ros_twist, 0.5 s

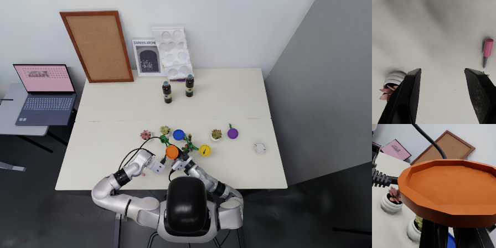R 287 86 188, 67 72 15, 51 -60 61, 6. L 241 198 95, 18 3 -98, -83 54 -13, 45. Camera -9 14 1030, 44 1 -90, 3 -100 1

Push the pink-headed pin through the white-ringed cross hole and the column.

right_twist: {linear: {x: 0.000, y: 0.000, z: 0.000}, angular: {x: 0.00, y: 0.00, z: 0.00}}
right_gripper: {position: 0.000}
left_twist: {linear: {x: -0.057, y: 0.034, z: -0.052}, angular: {x: 0.19, y: 0.09, z: 0.20}}
left_gripper: {position: 0.044}
